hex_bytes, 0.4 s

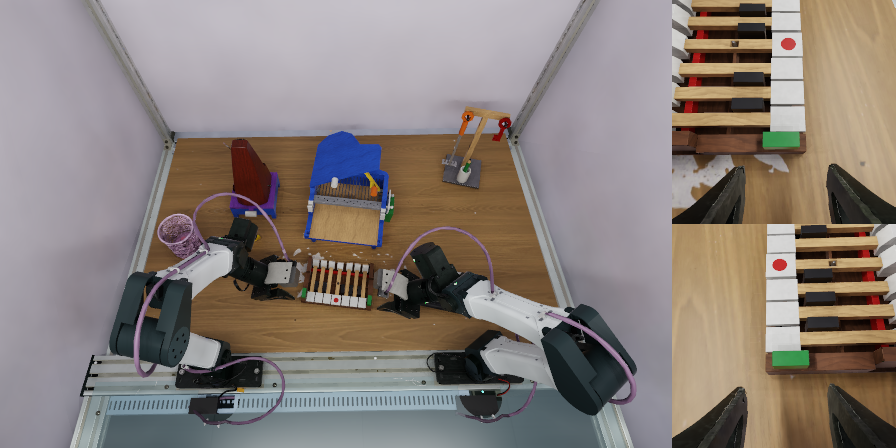R 110 910 305, -70 71 8, 13 2 99, 42. L -118 910 333, 70 71 -9, -11 -2 -99, 43. Camera 968, -1 87 50, 100 1 0

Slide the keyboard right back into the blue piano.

7E97F380B8157E682585F800800800800800800839
